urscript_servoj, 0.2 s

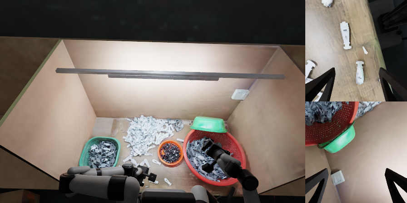R joints 49 67 125 -142 25 -41 -84, 277 -264 418, 77 1 -64, 33 85 41, 89. L joints -57 75 -99 -140 -6 30 -39, 187 100 81, -11 -30 -95, -95 32 1, 69. Camera -91 66 1234, 63 -1 -77, 1 -100 2
servoj([0.8499, 1.1691, 2.1893, -2.4845, 0.4367, -0.7201, -1.4656]) # right
rq_move(3) # right
servoj([-0.9981, 1.3093, -1.7269, -2.4493, -0.1130, 0.5315, -0.6733]) # left
rq_move(60) # left

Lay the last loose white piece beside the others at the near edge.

servoj([-1.0838, 1.2471, -1.7552, -2.4817, -0.0449, 0.6011, -0.6644]) # left
rq_move(6) # left
